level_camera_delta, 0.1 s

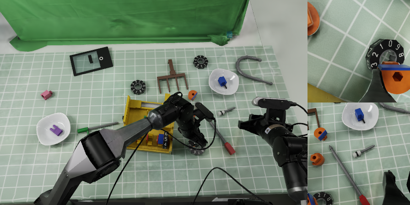R 323 656 264, 8 77 63, 100 -3 -8, 24. L 150 796 239, 34 93 -14, 51 -30 -81, 39. Camera 860, 0 90 44, 100 0 0

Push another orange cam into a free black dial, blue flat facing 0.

R500500500500500500499 L514500495500504496461
